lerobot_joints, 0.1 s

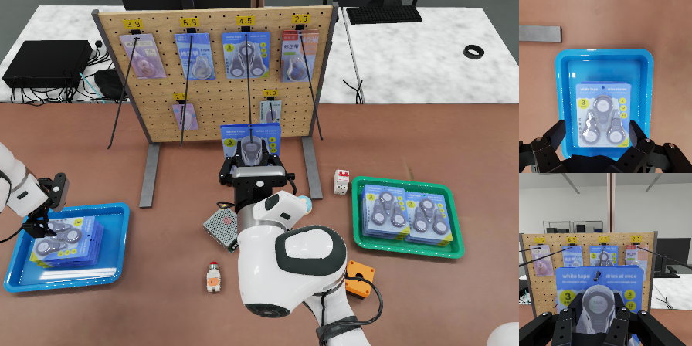R joints -40 -65 82 -124 -32 167 99, 444 15 431, 99 5 -9, 5 -100 1, 47. L joints -4 -22 7 -156 4 136 85, 384 545 186, 0 0 -100, -100 -8 0, 89. Camera -4 -2 1010, 55 0 -84, 0 -100 0
{"right_j1.pos": -39.6, "right_j2.pos": -65.3, "right_j3.pos": 81.7, "right_j4.pos": -123.5, "right_j5.pos": -32.3, "right_j6.pos": 166.5, "right_j7.pos": 99.0, "right_grip.pos": 53, "left_j1.pos": -4.0, "left_j2.pos": -21.7, "left_j3.pos": 7.0, "left_j4.pos": -156.2, "left_j5.pos": 3.6, "left_j6.pos": 135.8, "left_j7.pos": 85.1, "left_grip.pos": 99}

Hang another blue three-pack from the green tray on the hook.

{"right_j1.pos": -39.4, "right_j2.pos": -69.0, "right_j3.pos": 81.1, "right_j4.pos": -124.4, "right_j5.pos": -32.3, "right_j6.pos": 168.0, "right_j7.pos": 101.6, "right_grip.pos": 74, "left_j1.pos": -4.0, "left_j2.pos": -21.7, "left_j3.pos": 7.0, "left_j4.pos": -156.2, "left_j5.pos": 3.6, "left_j6.pos": 135.8, "left_j7.pos": 85.1, "left_grip.pos": 99}
